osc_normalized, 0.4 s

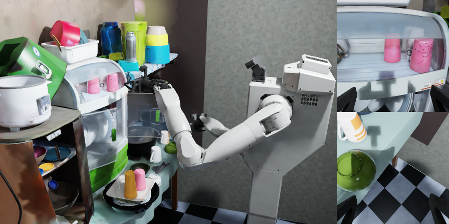R 552 -432 183, 45 -55 -71, -77 -63 0, 89. L 783 98 667, 98 -21 -1, -21 -98 -1, 89. Base. Head -7 36. Camera 8 1645 1116, 32 -88 -34, -94 -34 0

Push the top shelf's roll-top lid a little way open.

[0.000, 0.000, 0.000, 0.000, 0.000, 0.000, -0.99, 0.000, 0.000, 0.000, 0.000, 0.000, 0.000, -0.98, 0.119, 0.038, 0.019, 0.000, 0.000]
